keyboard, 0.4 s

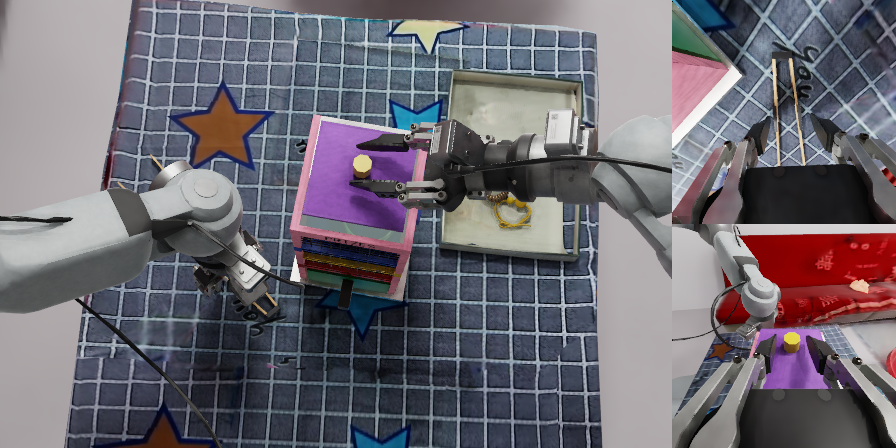R 29 815 294, -89 42 17, 18 0 98, 44. L -151 1135 237, -1 100 -1, -73 -1 -68, 55. Camera 1155, 0 96 27, 100 0 0

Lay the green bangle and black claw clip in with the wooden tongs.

R> d1 f2 L> a8 r47 w2
